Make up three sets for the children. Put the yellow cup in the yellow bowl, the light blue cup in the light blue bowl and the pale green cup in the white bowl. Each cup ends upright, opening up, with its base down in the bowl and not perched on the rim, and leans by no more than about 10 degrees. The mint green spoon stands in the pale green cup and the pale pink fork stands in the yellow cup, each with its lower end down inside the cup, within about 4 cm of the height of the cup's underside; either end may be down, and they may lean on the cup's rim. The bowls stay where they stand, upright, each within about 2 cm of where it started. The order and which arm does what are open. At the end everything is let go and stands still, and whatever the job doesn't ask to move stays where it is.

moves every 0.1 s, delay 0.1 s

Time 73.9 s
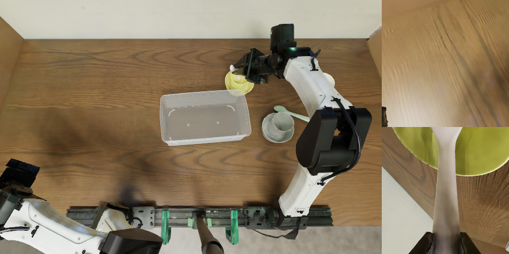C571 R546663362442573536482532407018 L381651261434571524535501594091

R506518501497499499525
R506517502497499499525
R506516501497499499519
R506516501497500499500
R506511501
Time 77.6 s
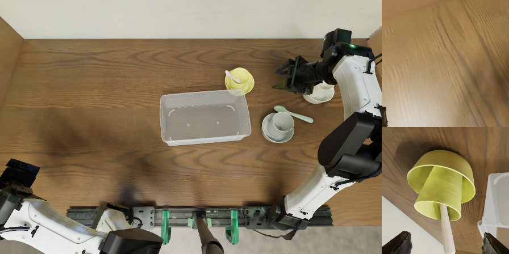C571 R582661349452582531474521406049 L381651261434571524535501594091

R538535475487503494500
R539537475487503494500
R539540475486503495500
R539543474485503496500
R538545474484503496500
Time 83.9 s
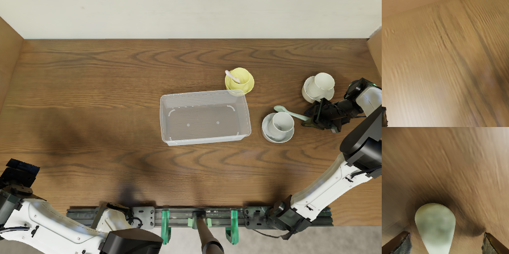C571 R622697327468594513462500408049 L381651261434571524535501594091

R500511497499501500489
R499511495498501500482
R498511493497500500487
R497510492496500501467
R498510492496500500472
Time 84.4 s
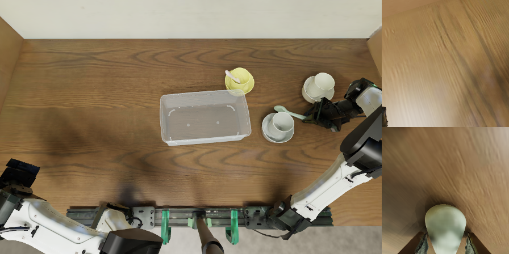C571 R622698328468593516461502408023 L381651261434571524535501594091

R500507493496500499482
R499506493496500499482
R501492497497500499482
R503478501497500498490
R506466505499499490490
R514455517506498482490
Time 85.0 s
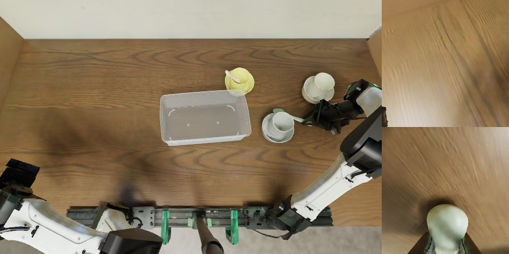C571 R621697324466594510461496408019 L381651261434571524535501594091

R516447521508497476490
R518437524510496472490
R519434524511496470490
R521435524512497469490
R522435523511497469490
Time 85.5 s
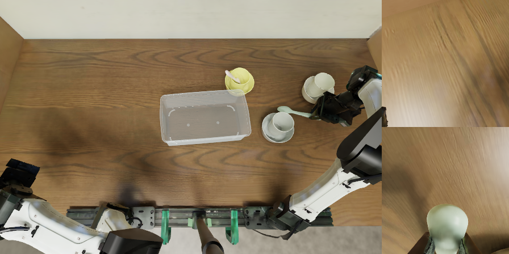C571 R624686327489599509468505406019 L381651261434571524535501594091

R520435521510497469490
R521435521511497469490
R522432522512497468490
R521429521512496468490
R520428519511496469490
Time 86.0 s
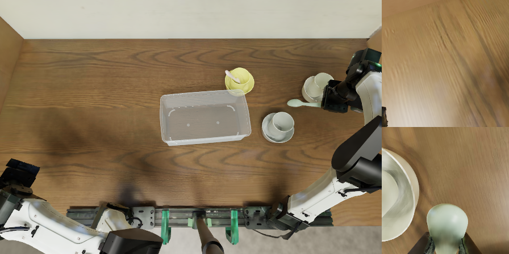C571 R629672332521597515478519404019 L381651261434571524535501594091

R520428518511495469490
R520426518511495468490
R519425518511495468490
R518426515510495469490
R521432516509495469490
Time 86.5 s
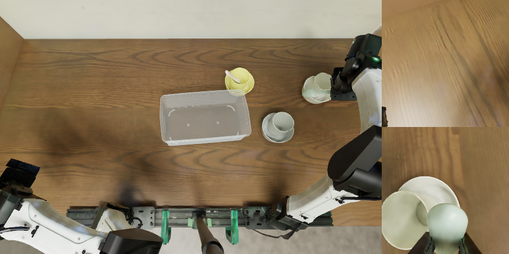C571 R635657339551583524493532405019 L381651261434571524535501594091

R523437515508496469490
R519453510505497475490
R513466503502497481490
R508472501502498485490
R506474502503498488490
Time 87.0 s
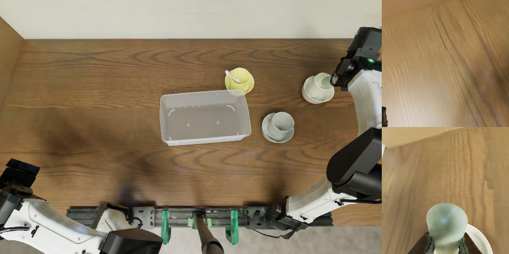C571 R643647346571563532508537408019 L381651261434571524535501594091

R505473502504498489490
R505474503504498490490
R505476503504499490490
R504475502504499492490
R501477500503499494490
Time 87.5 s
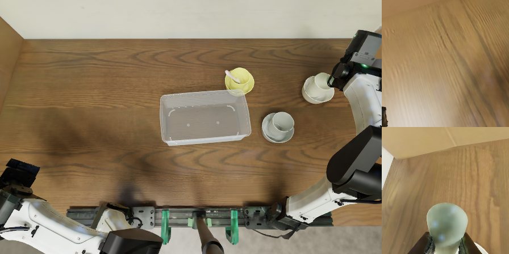C571 R646646348576555534514537408019 L381651261434571524535501594091

R499478500503499496490
R498478501504500497490
R498477501505500497490
R499477501505500497490
R499478501505500497490
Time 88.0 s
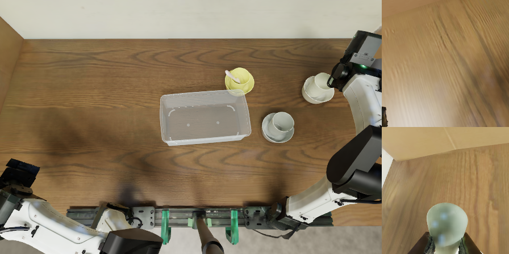C571 R646646347577554534515535408019 L381651261434571524535501594091

R499479501505500497490
R499481501504500498490
R499488501
R499495502
R499497503
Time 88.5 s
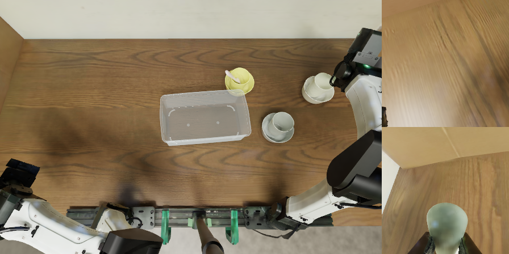C571 R646642347578551535516538409019 L381651261434571524535501594091

R499497503
R500497502
hold
hold
hold
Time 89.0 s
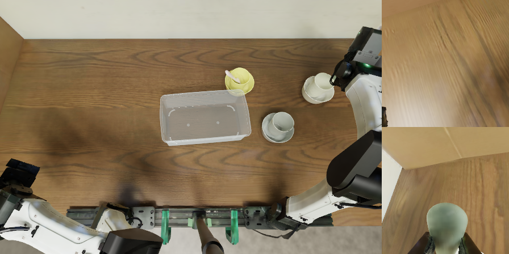C571 R646641347579551536516539409019 L381651261434571524535501594091

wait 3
R499512502
R497523503
R496537504
R493555502496500502490
R493565501494500502490
R493571501493501503490
R494570498492501503490
